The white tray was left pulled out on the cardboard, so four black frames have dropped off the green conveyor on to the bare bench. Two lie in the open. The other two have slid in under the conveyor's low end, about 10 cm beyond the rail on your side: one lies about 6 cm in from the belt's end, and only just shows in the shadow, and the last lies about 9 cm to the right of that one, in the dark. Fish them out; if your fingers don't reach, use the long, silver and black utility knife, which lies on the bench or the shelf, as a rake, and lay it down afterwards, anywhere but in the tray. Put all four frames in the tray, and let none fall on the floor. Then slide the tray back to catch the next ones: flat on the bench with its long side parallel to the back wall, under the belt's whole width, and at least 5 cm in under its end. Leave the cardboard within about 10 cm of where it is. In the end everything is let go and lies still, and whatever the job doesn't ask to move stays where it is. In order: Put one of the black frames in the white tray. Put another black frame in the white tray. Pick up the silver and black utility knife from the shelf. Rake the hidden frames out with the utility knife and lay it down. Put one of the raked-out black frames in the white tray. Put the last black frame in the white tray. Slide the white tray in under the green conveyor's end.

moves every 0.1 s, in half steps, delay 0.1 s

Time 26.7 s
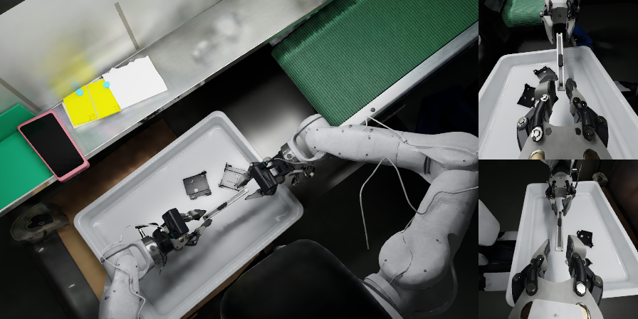C577 R497783293422537449445500584033e613724301 L476790281582522553554501416015e431748173

hold
hold
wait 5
R500500500500500500467
R499500502500500500467
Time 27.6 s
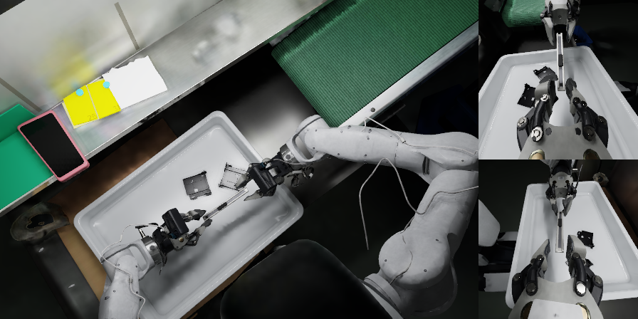C577 R496783293422537449445500584026e613725301 L476790281582522553554501416015e431748173

R500500500500500500481
R500500500500500500485
R502500501500500500485
R502500501500500500485
L502500501500500500540
L502500501500500500540
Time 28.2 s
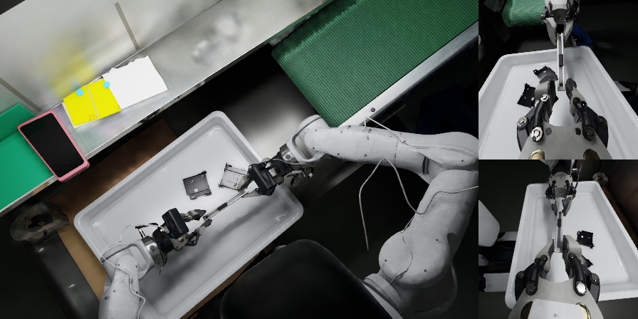C577 R496783293422537449445500584016e612725301 L476790281582522553554501416019e431748173

L501500498500500500536
L501500498500500500517
L501500498500500500505
hold
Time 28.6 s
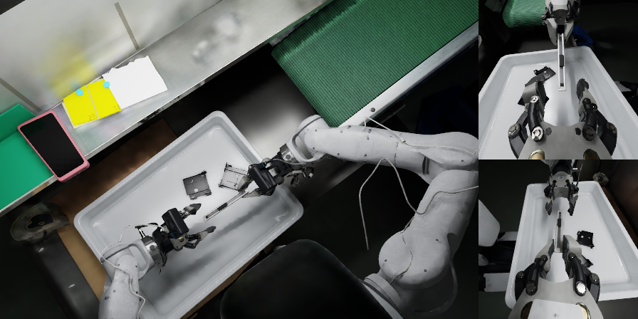C577 R496783293422537449445500584016e613725300 L476790281582522553554501416058e431748173

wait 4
R519500507497508505490 L499504497498492503500
R538502514494516510490 L497508493496484507500
R573514527493530512490 L496512481491470511500
R596518532492542516490 L494516475486456515500e493478413
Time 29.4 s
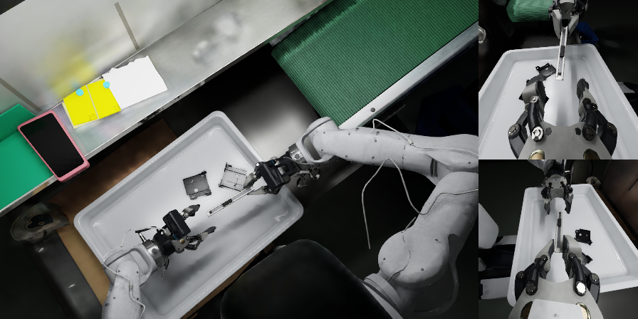C577 R501782296416530456453499588016e618722298 L475791281575527560562501422058e431748167

R618532529494548510490 L496518465480450516500e498474409
R623536525495550504490 L497520460476450516500
R624536524496552502490 L490516456475450510500
R623538523497552501490 L481512455475448510500
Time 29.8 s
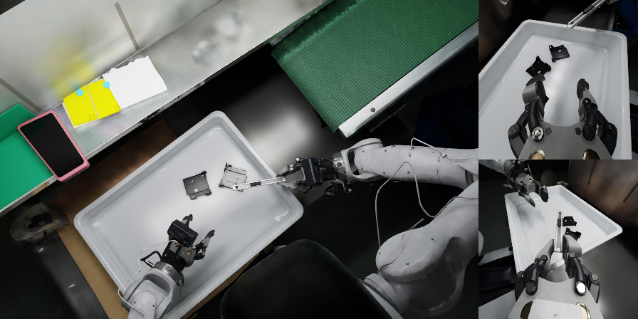C577 R524787304403521489488498599016e630712291 L471796275543545578587501451058e433745151

R624540521497552498490 L468510449471448508500
R624538521497552498490 L463506446469450504500
R621540522497552498490 L448506444467450503500
R621542522497552498490 L439502443467450503500
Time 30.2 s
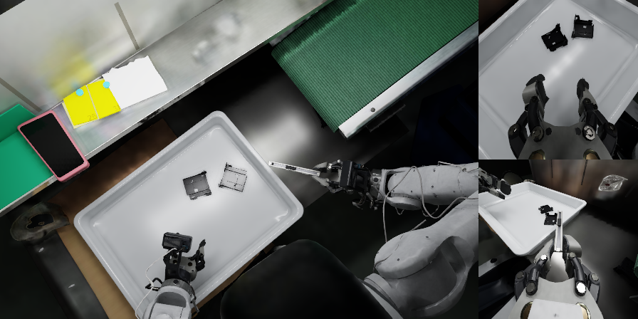C577 R549793311406519527527499596016e633706287 L462799265508565575599500489058e437743142

R619548520498550496490 L423500438466450498500e514502485
R616552518497550498490 L415498435465452495500e508500491
R610560517497548498490 L404496431466452490500
R605568516498546499490 L401492431467452489500
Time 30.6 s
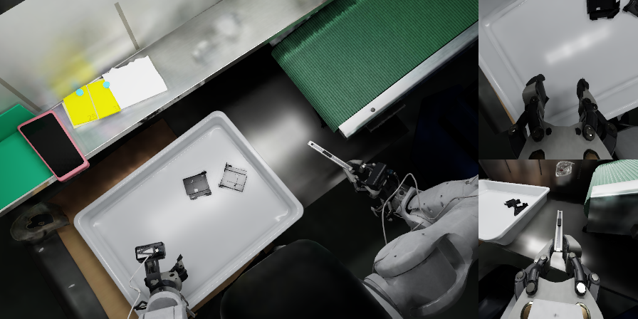C577 R574801318423520560562500579016e633710286 L445800250486584553597499526058e438742140

R584564513498538499490 L397492435470456491500
R563562504498528499490e499556471 L404492442474460489500
R541546502498518499490e502544471 L424494455480468490500
R532536499498514499490 L443494471487476494500
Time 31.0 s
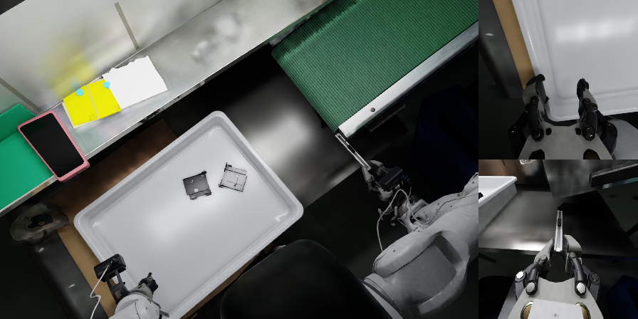C577 R590813321440521578579500561016e632721283 L427799236483594528584499554058e434739140

R514520500500506500490 L463498479492486495500e475476503
R501508498 L474498486495490497500e473472502
L481498493
R497502498 L493500500
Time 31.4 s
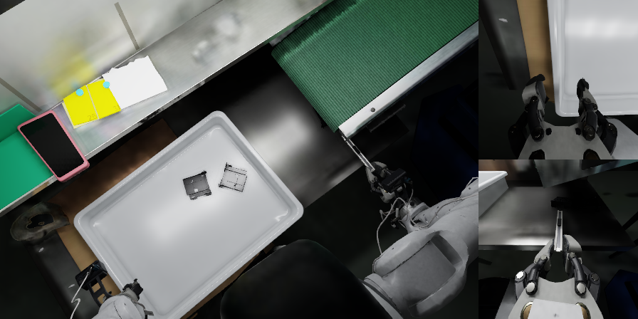C577 R593816321444521580582499558016e632725281 L421799232484596521578500562058e430735140

R497502498
hold
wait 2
R518500513497502498490
R537500528493504496490
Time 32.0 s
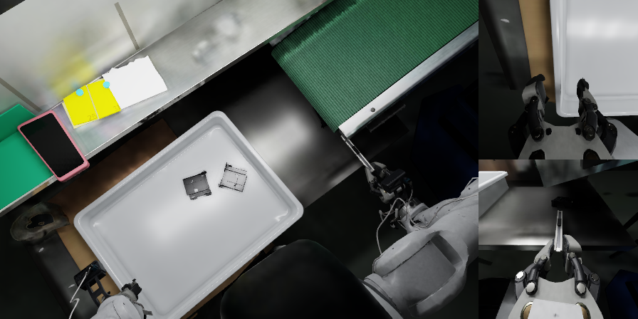C577 R593817321444521580582500557016e632724281 L420799232483596521578500563058e429735140

R573498553493506493490
R595498571494510494490
R608496584499512494490
R608496584502514497490
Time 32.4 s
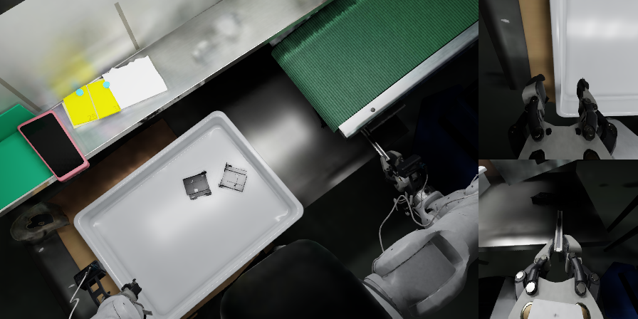C577 R608817332449527582585502553016e633721282 L420799232483596521578500562058e429735140

R577498603502512497490
R543502616501508498490e494526491
R486496624504502500490e489528498
R452496614504498500490
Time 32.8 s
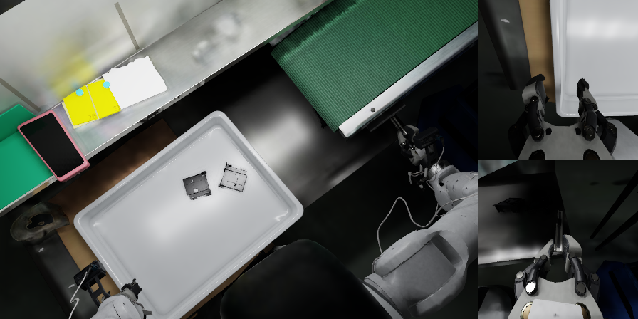C577 R621818353455529584588500547016e632724282 L420799232483596521578500562058e429735140

R425496567503494502490
R421492524503490502490
R421500479499488502490
R429496463500488500490
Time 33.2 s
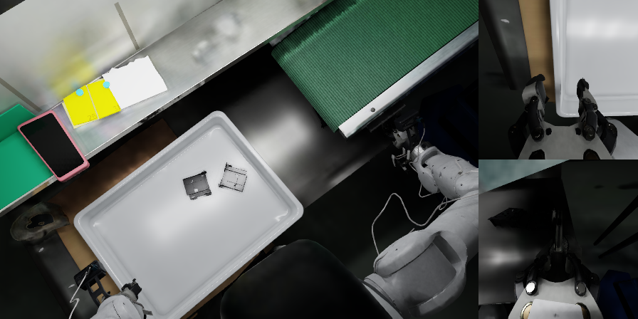C577 R607818363450527582585500552016e630727283 L420799232483596521578500562058e429735141

R428498453500490500490
R429500451500492500490
R429500448
R429498448
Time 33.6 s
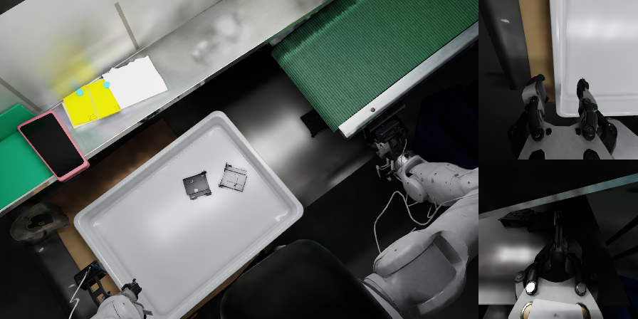C577 R592818354445527579582499557016e630724284 L420799232483596521578500562058e429735141

R429498448
R430500449
R430500449
R425502446497498501490
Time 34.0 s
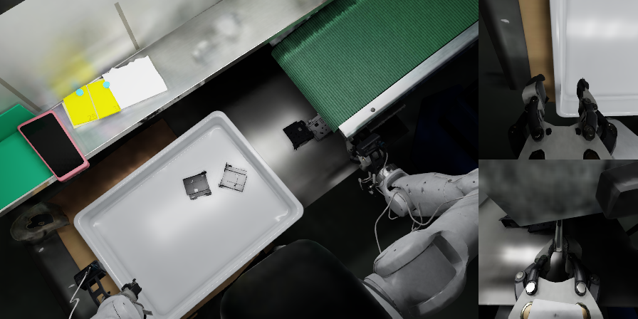C577 R577817344445526579582499557016e631724284 L420799232483596521578500562058e429735141

R434502454e502516485
R446502462e503518483
R465500473
R475502480
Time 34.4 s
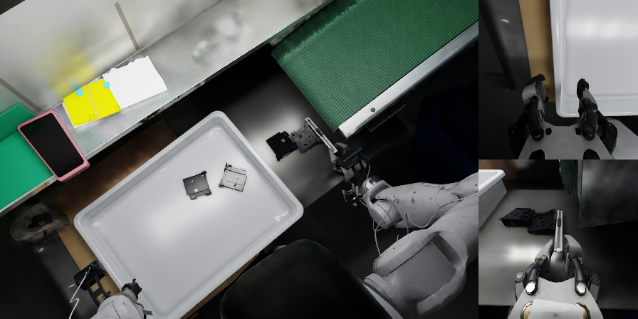C577 R565818335444527578581499558016e631727282 L420799232483596521578500562058e429735141

R488500493
R495500497
hold
hold
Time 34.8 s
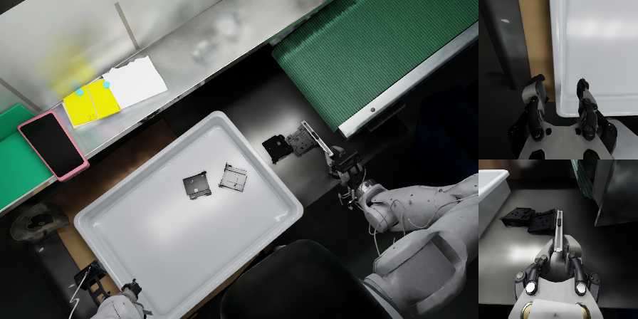C577 R563818334444527578581500558016e631728281 L420799232483596521578500562058e429735141

R492500495
R482500487
R477500483
R477500483
R500492481499502502490
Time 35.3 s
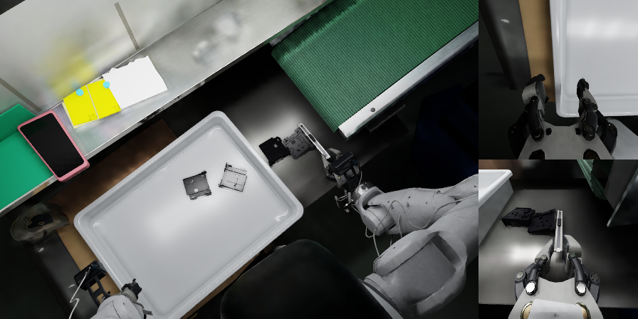C577 R560818331444527578581500558016e630728281 L420799232483596521578500562058e429735141

R522482476499506502490
R565474472501516498490
R589468471503524499490
R610478486502526501490
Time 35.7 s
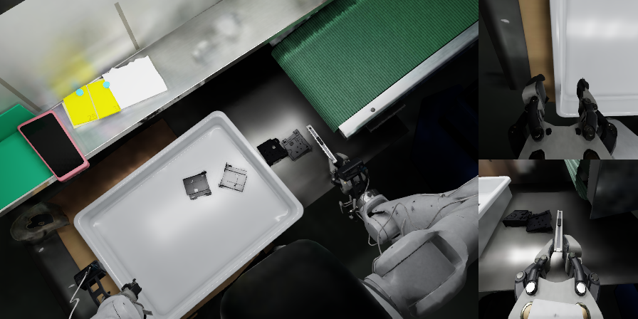C577 R567813327451525583586500551016e632725280 L420799232483596521578500562058e429735141

R619488506503526502490
R621500529506526499490
R619508539506524499490
R612516544507524500490e509514475
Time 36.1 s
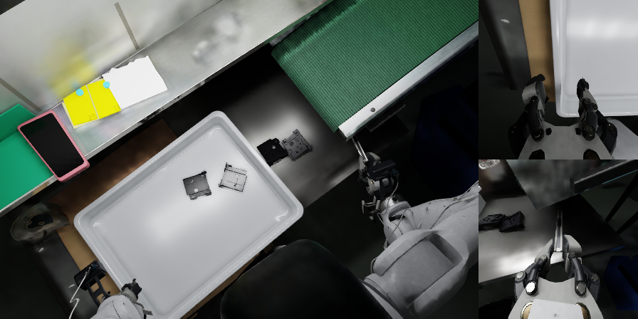C577 R591811329468522592594501533016e635722279 L420799232483596521578500562058e429735141

R604524544507524500490e508528465
R577534527507522500490
R553534517506518499490
R525530509503512502490
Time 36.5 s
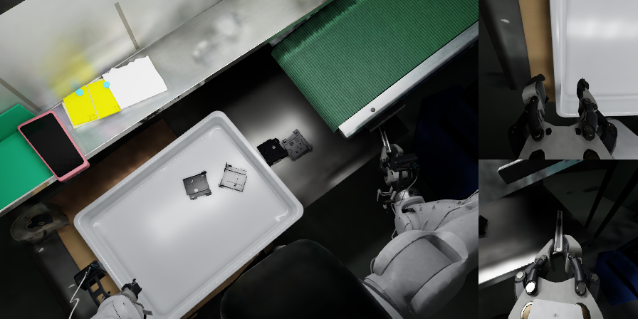C577 R609816337482518597598500518016e635727274 L420799232483596521578500562058e429735141

R511522509504508500490
R502518504
R501512503
R501506503e501508484
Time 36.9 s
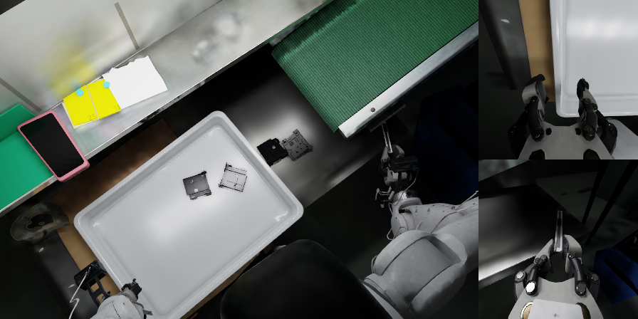C577 R612821338487516598599500513016e634733270 L420799232483596521578500562058e429735141

Re502504485
R504500498
hold
hold
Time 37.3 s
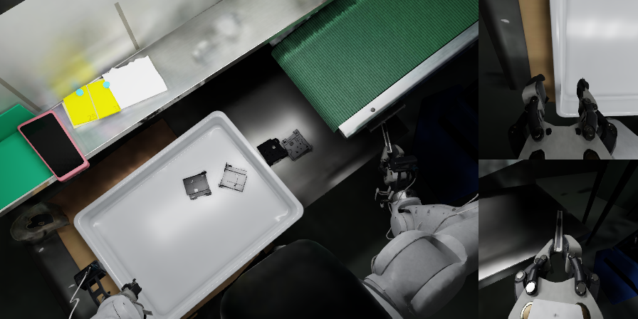C577 R612821338487515598599500513016e634733268 L420799232483596521578500562058e429735141

hold
hold
R500498500500502500540
R500498500500502500540
R495480492497490501540
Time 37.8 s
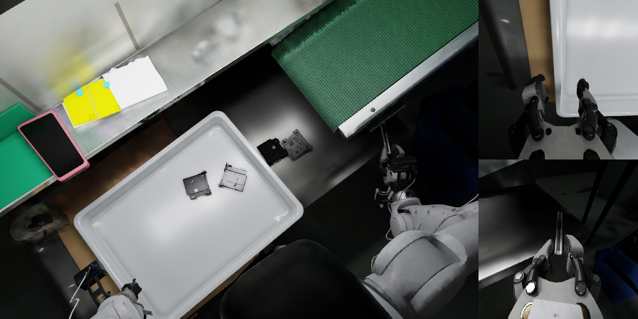C577 R612821338488516598599500512033e634732269 L420799232483596521578500562058e429735141

R489464484496478500540
R455458467484464495540
R422462451473456490532e514400553
R396476447466458486515e501408555
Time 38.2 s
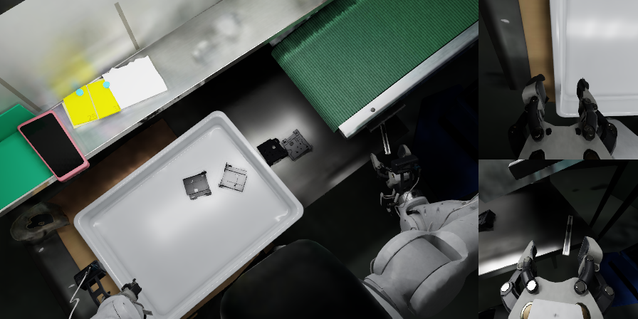C577 R605815333470523592595500531092e636722275 L420799232483596521578500562058e429735141

R386492448465462485500
R378500450466466483500
R378506454468468480500
R372502463471462479500
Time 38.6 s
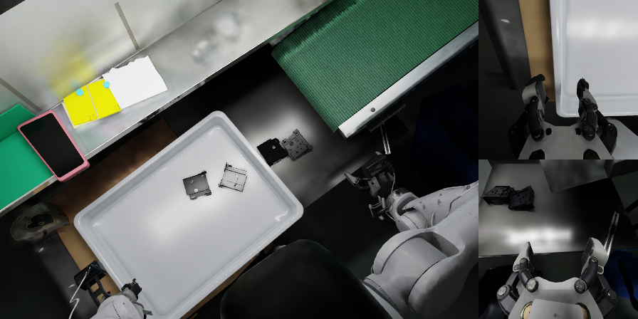C577 R582815322453551572583499555101e635707285 L420799232483596521578500562058e429735141

R372500471472458478500
R381494487477452476500
R390488499482448479500
R409484516488444481500
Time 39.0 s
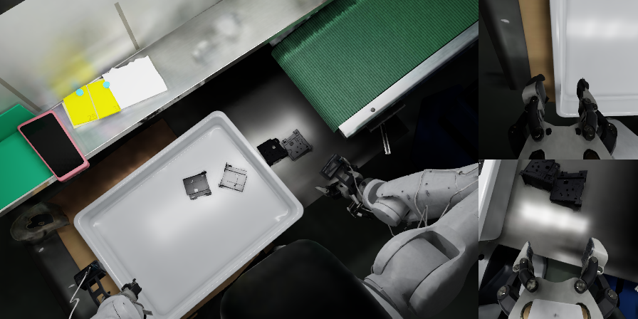C577 R558817314445573541560500580101e633703289 L420799232483596521578500562058e429735141

R422482527493444481500
R434482541497444482500
R434480548498444485500
R432482559502446482500
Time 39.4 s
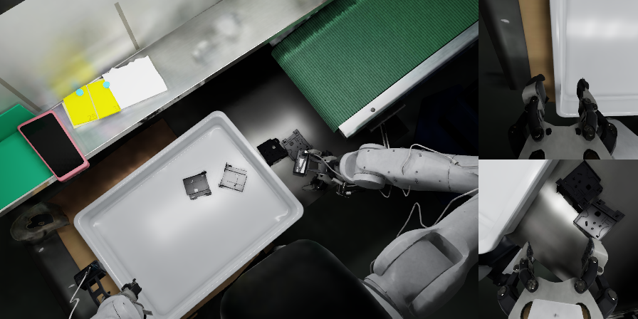C577 R544816316447584509519501598101e632712287 L420799232483596521578500562058e429735141

R426482562503448480500
R419482562506450480500
R419484562509452478500
R431486549509462482500
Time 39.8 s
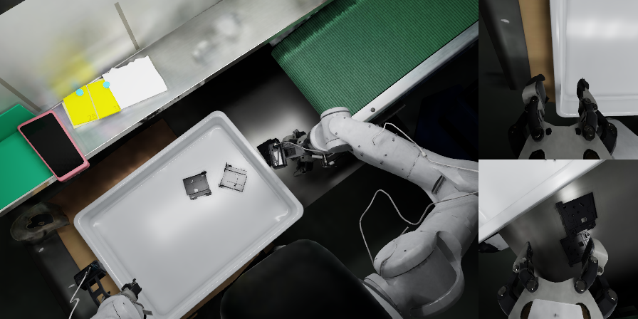C577 R533815326464593491479501598101e619735288 L420799232483596521578500562058e429735141

R445488539507472488500
R467496526505482492500
R475496517503488495500
R487498509502494497500e485484521
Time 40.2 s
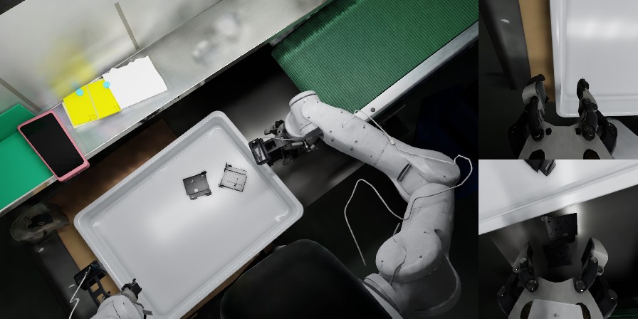C577 R524814333475596490461500592101e604741295 L420799232483596521578500562058e429735141

R492498502e498482515
R503498502
hold
hold
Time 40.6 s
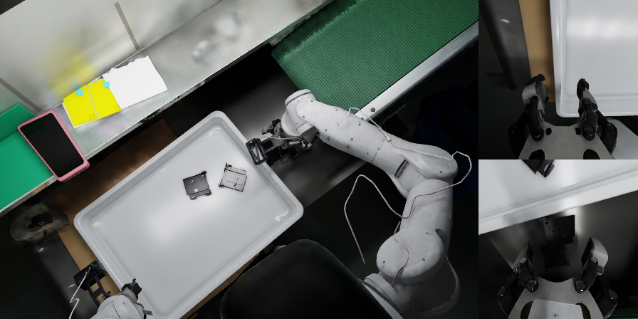C577 R523814334476597490459499591101e602739297 L420799232483596521578500562058e429735141

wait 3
R497524501500490500500
R494548501500482500500
R495552497498482499500
R499542497498484499500e482470529
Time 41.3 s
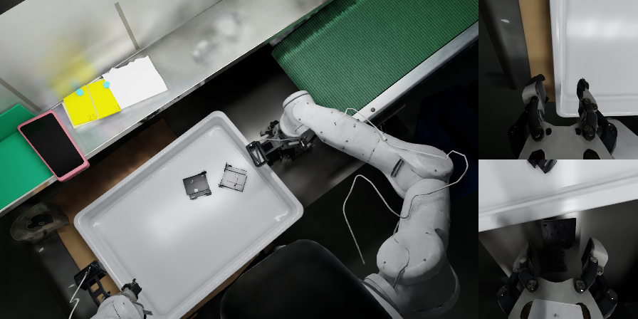C577 R522820334476596488452499588101e601739298 L420799232483596521578500562058e429735141

R505526503499490497500
R507518507502494497500
R501508503
R498504496e497492505
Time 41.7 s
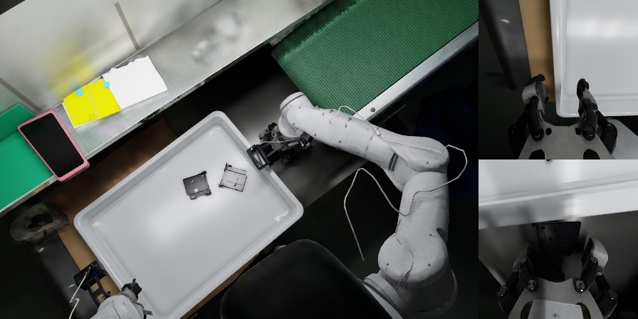C577 R523825334478597487447499585101e598736302 L420799232483596521578500562058e429735141

hold
hold
hold
hold
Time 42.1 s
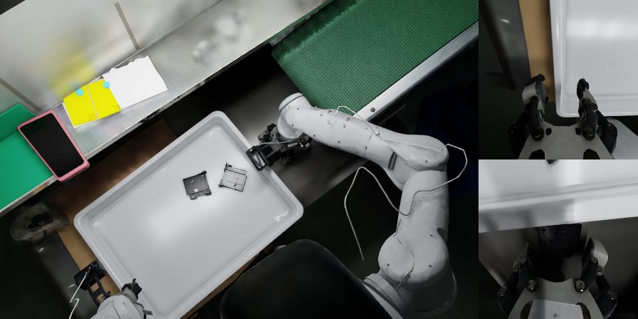C577 R523825334478597486446499584101e598735302 L420799232483596521578500562058e429735141

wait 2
R500500500500500500460
R500500500500500500460
R503482507500500500460
R504462512500502500460e507464519
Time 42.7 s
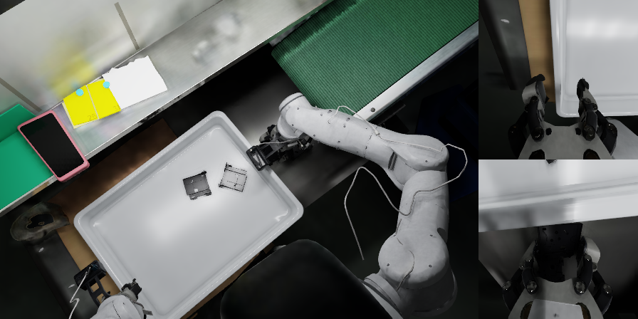C577 R523825334478597486446500584079e598734303 L420799232483596521578500562058e429735141

R503424521500502500460e516446524
R505398529501502498460
R490380515503508502490
R477376495503512502490
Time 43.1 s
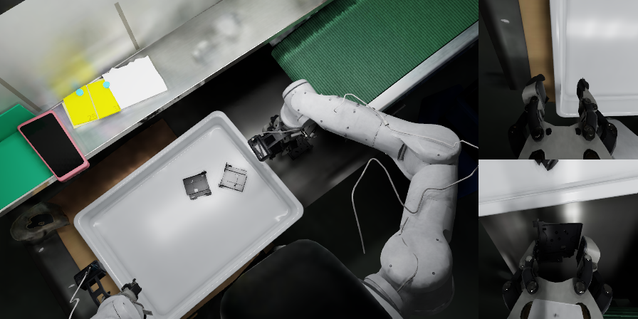C577 R524809337478597486449501586079e601726306 L420799232483596521578500562058e429735141

R457410452502518501490
R440442418502526501490
R435484389500524500490
R435506386499522502490
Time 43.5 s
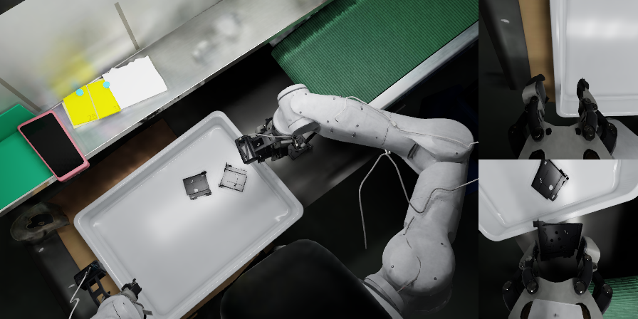C577 R515794327476597492466500594079e603722307 L420799232483596521578500562058e429735141

R439530379497522501490
R441538383500526500490
R446552383497528501490
R448560383497530501490
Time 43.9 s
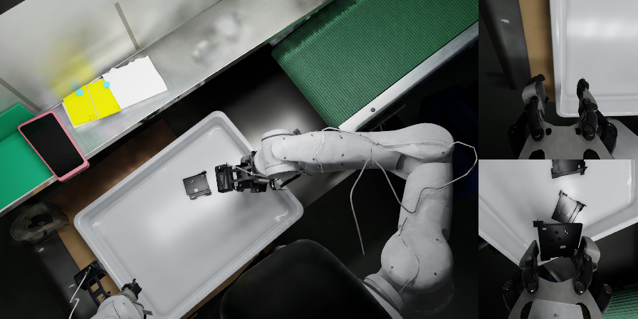C577 R503799305474597498488499599079e597729306 L420799232483596521578500562058e429735141

R459572392497534501490
R465578398497534501490
R479570423497528498490
R487556442496520500490
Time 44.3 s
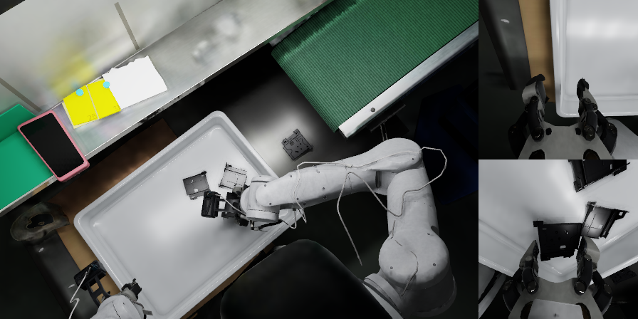C577 R495813287475597505514499599078e587741302 L420799232483596521578500562058e429735141

R491538466499514502490e481518488
R495526473498510499490e485510493
R495514485
R494510491500504500490
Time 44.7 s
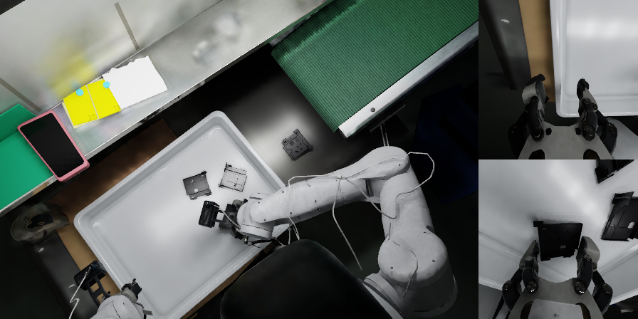C577 R494821281476597506525500597078e583745298 L420799232483596521578500562058e429735141

R497506493
R497502493
R496500495
R496500495
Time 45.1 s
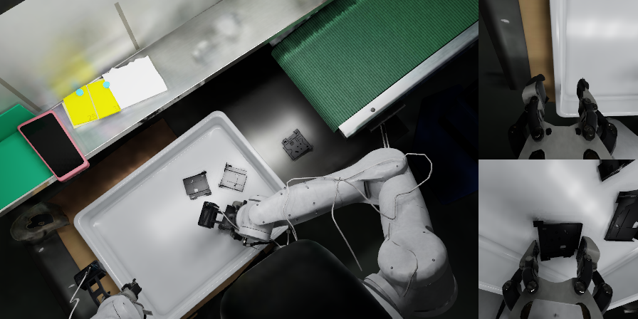C577 R493822280476597507526500597078e583746298 L420799232483596521578500562058e429735141

R498500496
hold
hold
hold
R498498499499500502524
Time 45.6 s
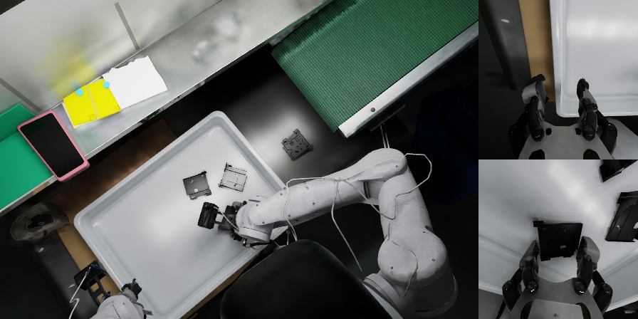C577 R493822280476597507526500597078e583746298 L420799232483596521578500562058e429735141

R498496499499500502524
R500478500501510503520
R502462504501520503505
R507428511503534507500
